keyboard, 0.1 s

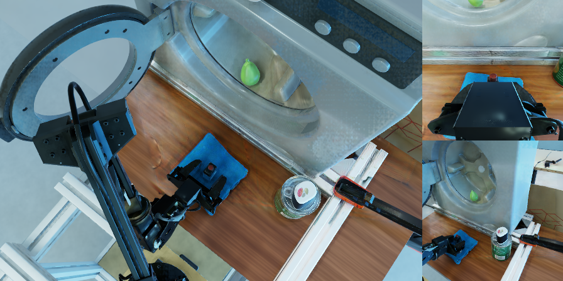R -10 737 142, 56 41 72, 79 0 -61, 42. Camera 770, 0 96 27, 100 0 0

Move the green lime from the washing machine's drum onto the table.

> r9 w1 x1
